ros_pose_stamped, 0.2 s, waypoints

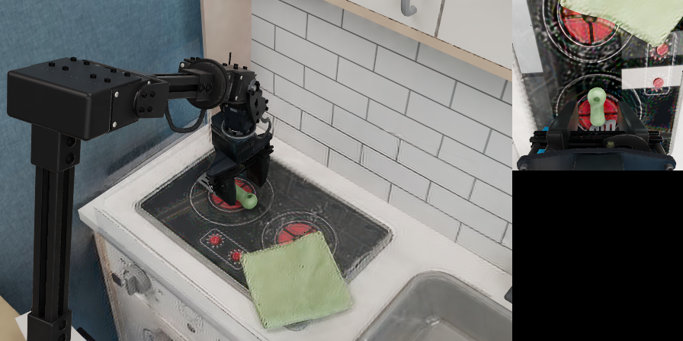R 335 126 32, 2 1 -100, -100 1 -2, 47. Camera -67 -316 633, 50 52 -69, 72 -70 0
pose: {position: {x: 0.3355, y: 0.1261, z: 0.0317}, orientation: {x: -0.702, y: 0.712, z: -0.004, w: 0.013}}
gripper: {position: 0.0466}

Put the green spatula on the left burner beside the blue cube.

pose: {position: {x: 0.3342, y: 0.1244, z: 0.0119}, orientation: {x: -0.700, y: 0.714, z: 0.002, w: 0.005}}
gripper: {position: 0.0000}
